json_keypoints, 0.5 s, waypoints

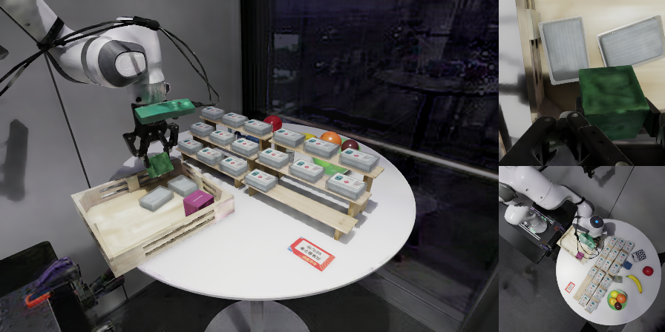R 478 174 95, -2 1 -100, -100 7 3, 52. Camera 200 -490 453, 60 64 -49, 73 -69 -1
{"arm": {"points": [480.7, 173.3, 215.3, 513.4, 171.9, 94.5, 442.0, 176.9, 96.3]}}

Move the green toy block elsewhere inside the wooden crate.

{"arm": {"points": [393.2, 29.9, 206.2, 376.7, 64.8, 91.4, 349.7, 48.5, 94.7]}}
